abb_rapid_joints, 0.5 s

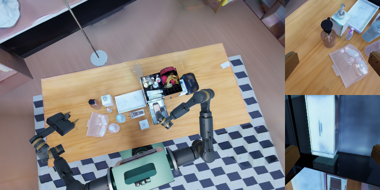R joints 19 78 129 124 61 -55 33, 357 -239 128, 31 -11 -94, -95 3 -31, 71. L joints -142 -60 106 -123 -74 109 -6, 472 353 341, 36 -53 -77, -82 -57 0, 72. Camera 227 -75 1475, 21 -7 -98, -31 -95 0
T_ROB_R: MoveAbsJ [19.0,78.1,129.3,124.0,61.0,-55.0,33.1], vmax, fine, tool0;
T_ROB_R: g_MoveTo 71.2;
T_ROB_L: MoveAbsJ [-142.1,-60.4,106.3,-122.8,-74.0,109.1,-5.9], vmax, fine, tool0;
T_ROB_L: g_MoveTo 72.0;

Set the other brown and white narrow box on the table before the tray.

T_ROB_R: MoveAbsJ [14.7,73.0,123.5,129.3,38.0,-59.6,46.2], vmax, fine, tool0;
T_ROB_R: g_MoveTo 72.0;
T_ROB_L: MoveAbsJ [-142.0,-60.2,105.8,-122.8,-74.0,109.0,-5.8], vmax, fine, tool0;
